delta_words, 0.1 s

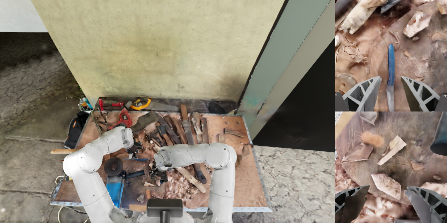R -48 1093 363, -18 98 -11, -54 0 84, 62. L -201 1073 506, 21 98 -1, -3 -1 -100, 31. Camera 1174, 1 77 64, 100 -1 0

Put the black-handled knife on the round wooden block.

done
